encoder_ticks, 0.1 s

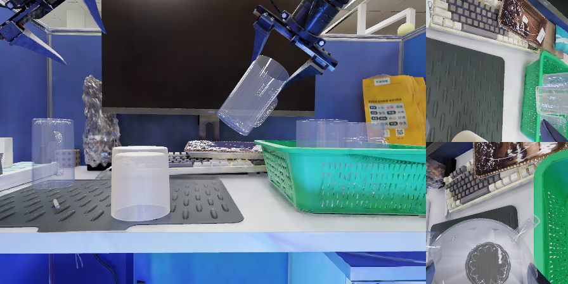R joints 16 103 97 -33 -16 36, 483 -107 234, 61 46 -64, 0 -81 -58, 73. L joints 0 92 94 -46 26 -30, 435 229 268, 62 -46 -63, 9 -76 64, 87. Camera -29 -2 119, 100 0 -4, 0 -100 1
2227,3219,3152,1676,1871,2460,73,2046,3091,3119,1524,2342,1703,87

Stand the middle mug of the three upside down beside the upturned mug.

2235,3199,3070,1835,1789,2567,57,2032,3049,3049,1620,2414,1584,88
